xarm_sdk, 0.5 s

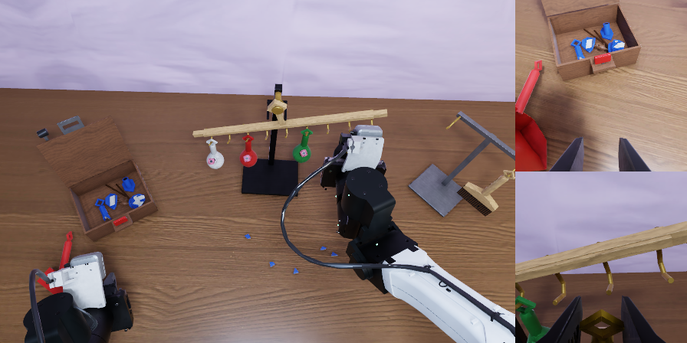R 454 -118 261, 99 -7 -15, -7 -100 3, 24. L 202 311 188, 76 19 -62, 23 -97 -1, 25. Camera 66 59 849, 47 -1 -88, 1 -100 2
right.set_servo_cartesian([454.4, -117.6, 261.4, 170.0, -81.3, 6.1])
right.set_gripper_position(214)
left.set_servo_cartesian([202.1, 310.8, 187.9, -179.4, -51.7, 13.0])
left.set_gripper_position(219)

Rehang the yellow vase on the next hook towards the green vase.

right.set_servo_cartesian([470.6, -121.8, 261.9, 176.7, -82.6, -1.0])
right.set_gripper_position(158)
left.set_servo_cartesian([202.2, 310.8, 188.0, -179.4, -51.7, 13.0])
left.set_gripper_position(225)
